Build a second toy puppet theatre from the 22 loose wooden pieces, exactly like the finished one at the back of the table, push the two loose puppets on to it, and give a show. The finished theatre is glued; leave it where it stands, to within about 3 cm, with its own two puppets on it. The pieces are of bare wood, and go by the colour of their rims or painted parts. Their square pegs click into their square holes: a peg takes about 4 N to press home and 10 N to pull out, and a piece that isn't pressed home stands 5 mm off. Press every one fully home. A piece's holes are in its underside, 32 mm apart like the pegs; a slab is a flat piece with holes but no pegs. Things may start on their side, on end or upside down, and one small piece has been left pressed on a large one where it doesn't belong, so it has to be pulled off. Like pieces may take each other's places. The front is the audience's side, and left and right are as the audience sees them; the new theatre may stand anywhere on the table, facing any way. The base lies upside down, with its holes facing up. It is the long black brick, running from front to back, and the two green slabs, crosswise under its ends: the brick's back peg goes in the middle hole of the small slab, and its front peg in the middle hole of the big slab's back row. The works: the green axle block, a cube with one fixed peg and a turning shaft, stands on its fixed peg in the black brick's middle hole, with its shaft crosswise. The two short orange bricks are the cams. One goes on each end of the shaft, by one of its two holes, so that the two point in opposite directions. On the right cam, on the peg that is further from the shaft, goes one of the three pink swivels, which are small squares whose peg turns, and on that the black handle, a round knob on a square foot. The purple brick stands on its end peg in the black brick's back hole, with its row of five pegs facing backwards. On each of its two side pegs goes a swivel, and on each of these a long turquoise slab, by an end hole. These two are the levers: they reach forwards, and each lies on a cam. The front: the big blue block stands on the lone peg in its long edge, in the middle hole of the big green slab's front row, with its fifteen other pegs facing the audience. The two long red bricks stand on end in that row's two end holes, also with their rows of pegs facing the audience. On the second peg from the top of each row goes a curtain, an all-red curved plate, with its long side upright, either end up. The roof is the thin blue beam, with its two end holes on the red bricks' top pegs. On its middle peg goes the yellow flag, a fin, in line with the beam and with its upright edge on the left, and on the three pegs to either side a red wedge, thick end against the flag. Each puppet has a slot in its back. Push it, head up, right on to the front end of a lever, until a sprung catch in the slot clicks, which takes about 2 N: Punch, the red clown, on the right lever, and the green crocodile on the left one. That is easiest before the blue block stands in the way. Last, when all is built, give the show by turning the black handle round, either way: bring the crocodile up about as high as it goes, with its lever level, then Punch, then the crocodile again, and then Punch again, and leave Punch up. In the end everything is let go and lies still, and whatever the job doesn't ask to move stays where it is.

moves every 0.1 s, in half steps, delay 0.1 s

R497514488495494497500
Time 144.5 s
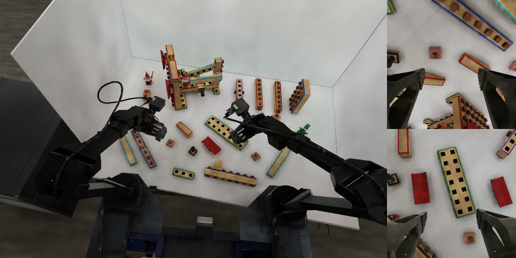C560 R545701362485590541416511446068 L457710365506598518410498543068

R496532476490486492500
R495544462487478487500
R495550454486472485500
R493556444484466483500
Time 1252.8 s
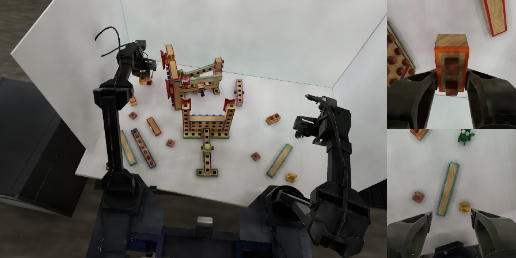C560 R601687346507598516408500540053 L438714450503597523400502504031

L520340497508506500490
L530342489506508501490
L555352479506516501490
L575364470506524501490
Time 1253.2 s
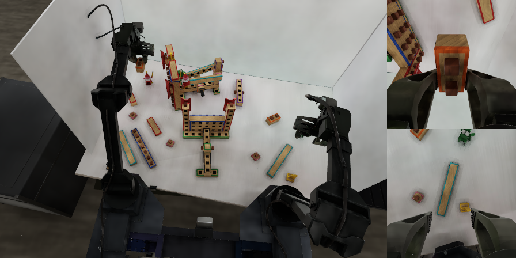C560 R601687346507598516408500540053 L440691449503597523400501506031

L570400475506524501490
L558434482506518501490
L543456490506514499490
L533456492508512498490
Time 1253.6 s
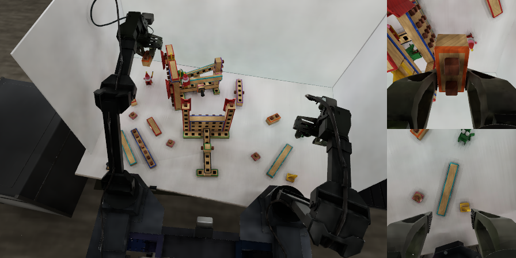C560 R601687346507598516408500540053 L451680445505597522402501518031

L535460490506512499490
L539456491506512501490
L545462490506514501490
L541464490506512499490
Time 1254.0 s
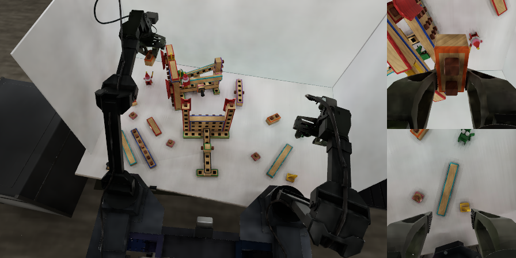C560 R601687346507598516408500540053 L455677443506597521403501524031

L537464489506512499490
L536468487506512499490
L538472487506514499490
L542474486504514499490
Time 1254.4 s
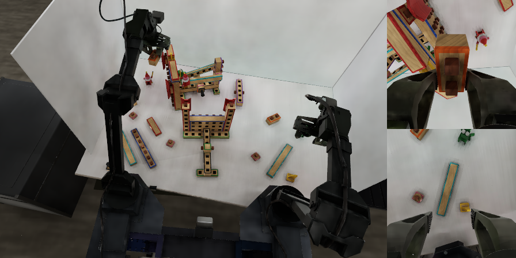C560 R601687346507598516408500540053 L460675442508597522404501530031

L540482487502514500490
L543480484502514500490
L541478484504514499490
L536478486504512499490
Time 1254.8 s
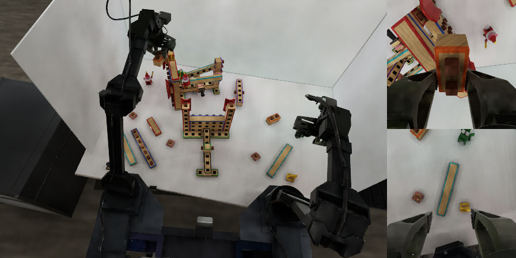C560 R601687346507598516408500540053 L466675440509597520407501536031

L537480483504512499490
L537482483502514500490
L539480483504514499490
L543478482504514499490
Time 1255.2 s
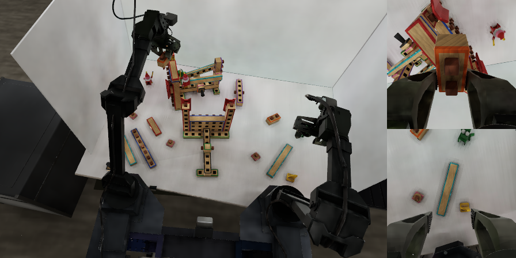C560 R601687346507598516408500540053 L471674438510598519410501543031

L541480482504514499490
L539480483503514497490
L541482482503514497490
L539482483502514500490
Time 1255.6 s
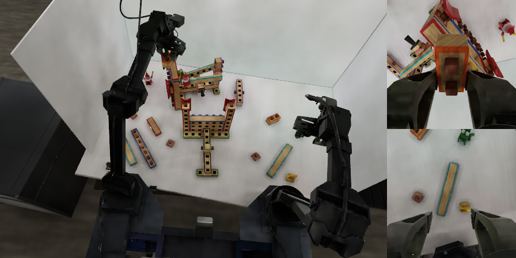C560 R601687346507598516408500540053 L477674435512598519413501549031

L535484484502512500490
L539480481504514499490
L539480481504514499490
L538480479503514497490
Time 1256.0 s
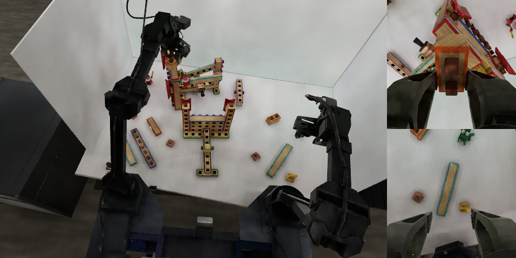C560 R601687346507598516408500540053 L482674433513598517416501555031

L538480479503514497490
L539482481503514497490
L539482481504514499490
L538482479504514499490
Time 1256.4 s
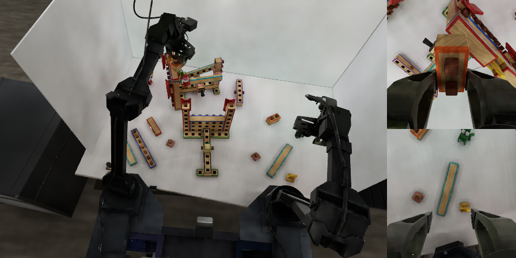C560 R601687346507598516408500540053 L487673430514598516421502561031

L536484477504512499490
L536484477503514497490
L538484477503514497490
L536482477504514499490
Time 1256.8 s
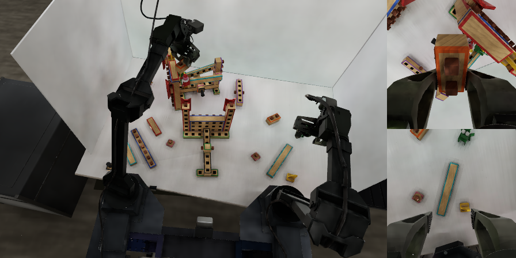C560 R601687346507598516408500540053 L493673427516598516425501566031

L538484477502514500490
L537484475502514500490
L539484474503514497490
L534482478503514497490
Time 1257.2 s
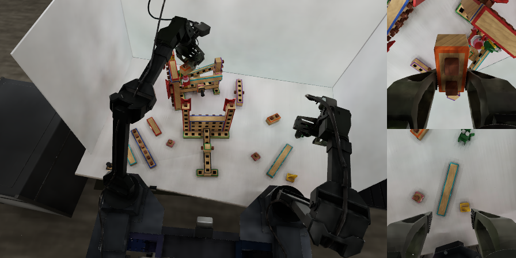C560 R601687346507598516408500540053 L498673424516598514430501571031

L533480476503514497490
L533484476501514498490
L534482471503514497490
L536482471503514497490
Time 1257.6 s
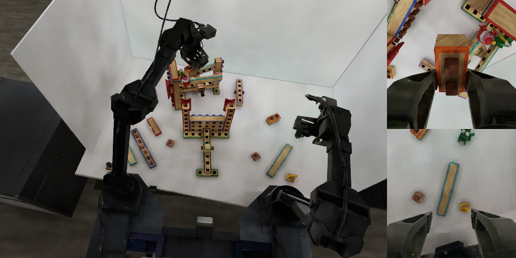C560 R601687346507598516408500540053 L502673421518598513435502576031

L537480473503514497490
L535484473501514498490
L532484472502514500490
L529482477504514499490
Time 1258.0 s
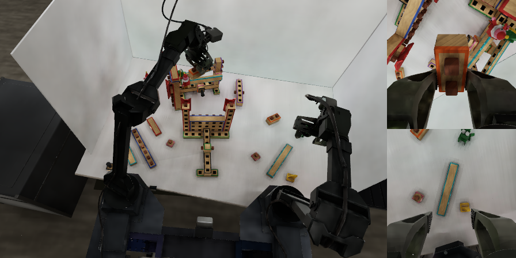C560 R601687346507598516408500540053 L507673417519598511441502580031

L532484472501514498490
L530486470501514498490
L530484468503514497490
L534484468503514497490
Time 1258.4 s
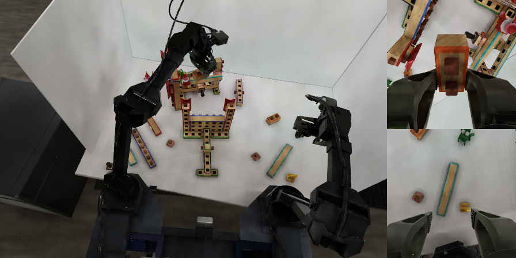C560 R601687346507598516408500540053 L511673414519598510446502584031

L534484469503514497490
L532484470501514498490
L532484470501514498490
L529484473501512498490
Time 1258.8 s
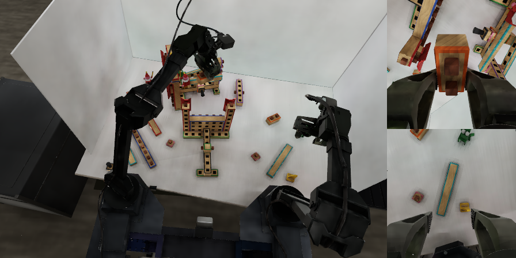C560 R601687346507598516408500540053 L516672409520598509453502588031

L528482471503514497490
L528484469503514497490
L529486467501514498490
L532484468503514497490
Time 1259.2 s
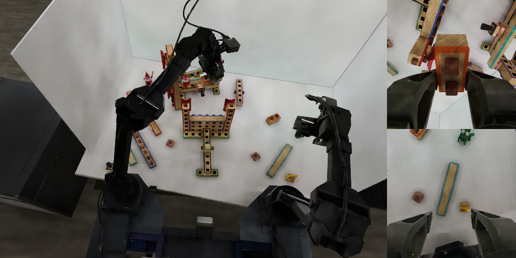C560 R601687346507598516408500540053 L520672406521598507459502591031

L531484466501514498490
L531486466501516498490
L527484467501516498490
L524486470501512498490
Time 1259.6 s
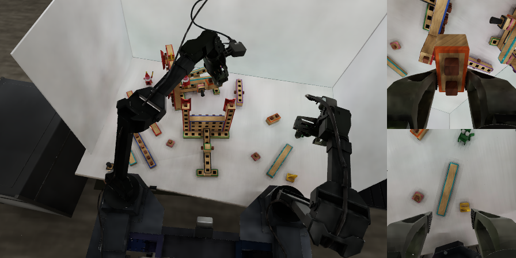C560 R601687346507598516408500540053 L524672401521598506466502594031

L526486469501512496490
L525486467501514498490
L525486465503514497490
L527486465503514497490
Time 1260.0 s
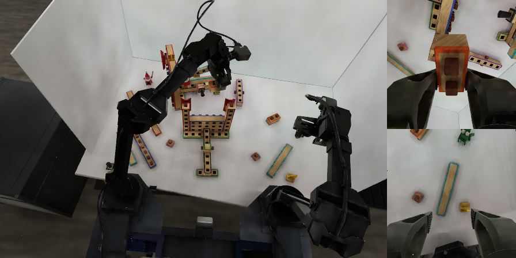C560 R601687346507598516408500540053 L527672397522598504472502596031

L529484465501514496490
L527488465501514498490
L526488463501514498490
L523488468501512498490
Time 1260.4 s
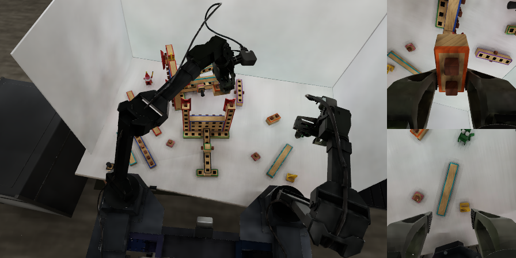C560 R601687346507598516408500540053 L531672392522597503479502598031

L522486470501514496490
L521490466501514498490
L522488464501514498490
L525488459501516498490
